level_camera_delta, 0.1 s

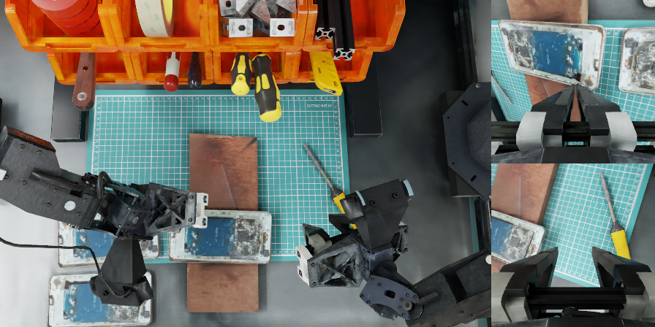R 135 610 19, -32 82 46, 93 20 29, 42. L -78 634 35, 41 91 -3, -91 41 1, 0. Camera 689, 3 98 18, 100 -3 0

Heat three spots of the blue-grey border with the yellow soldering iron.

R530517508511489491499 L508492499498500497500
